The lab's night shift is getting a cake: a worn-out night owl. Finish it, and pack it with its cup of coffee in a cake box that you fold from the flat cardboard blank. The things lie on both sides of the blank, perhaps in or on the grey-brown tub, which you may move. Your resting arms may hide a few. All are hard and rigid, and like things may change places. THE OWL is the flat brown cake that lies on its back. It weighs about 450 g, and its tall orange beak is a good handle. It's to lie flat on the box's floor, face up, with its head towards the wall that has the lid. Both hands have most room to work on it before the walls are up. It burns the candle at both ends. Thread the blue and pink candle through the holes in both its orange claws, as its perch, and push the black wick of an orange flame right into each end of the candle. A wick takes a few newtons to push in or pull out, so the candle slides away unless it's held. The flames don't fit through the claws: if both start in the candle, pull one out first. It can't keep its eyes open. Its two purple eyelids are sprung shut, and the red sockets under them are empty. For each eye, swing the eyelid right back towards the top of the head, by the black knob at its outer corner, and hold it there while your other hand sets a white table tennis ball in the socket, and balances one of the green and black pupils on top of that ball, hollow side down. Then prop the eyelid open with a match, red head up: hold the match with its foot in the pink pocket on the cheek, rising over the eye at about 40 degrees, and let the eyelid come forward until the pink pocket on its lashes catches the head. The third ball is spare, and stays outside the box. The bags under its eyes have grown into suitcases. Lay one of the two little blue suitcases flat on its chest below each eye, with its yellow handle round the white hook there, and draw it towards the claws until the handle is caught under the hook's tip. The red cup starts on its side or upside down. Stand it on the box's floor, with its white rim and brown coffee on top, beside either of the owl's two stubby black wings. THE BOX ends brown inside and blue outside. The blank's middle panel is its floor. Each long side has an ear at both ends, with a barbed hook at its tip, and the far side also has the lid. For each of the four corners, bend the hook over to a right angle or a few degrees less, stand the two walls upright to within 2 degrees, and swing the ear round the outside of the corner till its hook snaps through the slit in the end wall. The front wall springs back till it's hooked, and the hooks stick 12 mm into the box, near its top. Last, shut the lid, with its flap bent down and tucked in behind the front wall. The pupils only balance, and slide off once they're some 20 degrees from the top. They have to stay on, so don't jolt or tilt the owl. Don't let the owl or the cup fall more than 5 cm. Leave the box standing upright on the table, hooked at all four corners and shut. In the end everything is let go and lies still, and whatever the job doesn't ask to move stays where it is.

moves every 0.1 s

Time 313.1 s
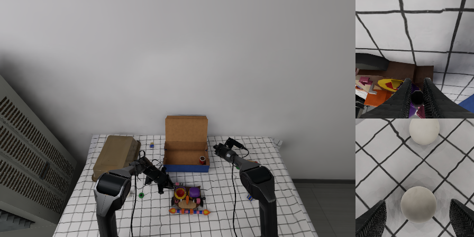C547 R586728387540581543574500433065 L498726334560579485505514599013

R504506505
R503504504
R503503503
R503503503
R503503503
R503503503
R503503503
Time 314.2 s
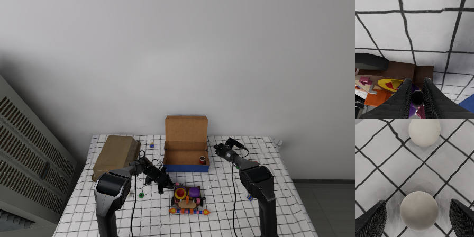C547 R587729388540581543574500433065 L498726334560579485505514599013

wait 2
R500500501500500501495
R500501500500500501495
R500501500500500500492
R499501499500500500492
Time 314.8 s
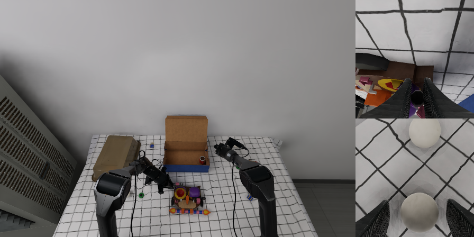C547 R587729389539581544574500433057 L498726334560579485505514599013

R499501499500500500492
R499501499500500500492
R499501499500500500492
R499501499499500500492
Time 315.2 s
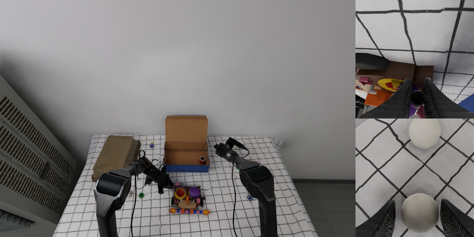C547 R587729389539581544574501432045 L498726334560579485505514599013

R499501499499500500492
R499501499499500500492
R499501498499500500492
R499501498499500500492
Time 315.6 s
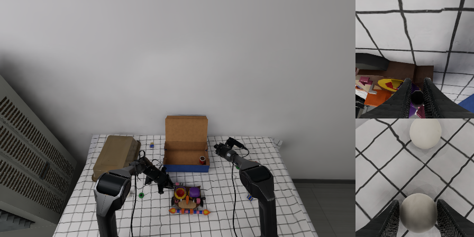C547 R587729389539581544574501432038 L498726334560579485505514599013

R499501498499500500495
R499501498499500500495
R499501498499500500506
R499501498
